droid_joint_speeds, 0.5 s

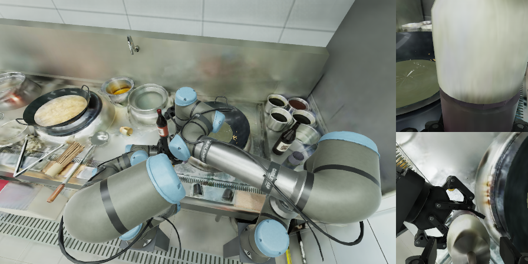R joints -28 -91 -99 -73 89 13, 371 118 344, 10 11 -99, 74 -67 1, 72. L joints -54 -79 -146 -82 28 131, 377 99 219, 29 -89 -34, -95 -31 0, 54. Camera -109 11 1011, 63 4 -77, 9 -100 2

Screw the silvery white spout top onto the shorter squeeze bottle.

[-0.02, -0.10, 0.16, -0.22, 0.04, -0.02, 0.18, 0.00, 0.00, 0.00, 0.00, 0.00, 0.00, 0.83]
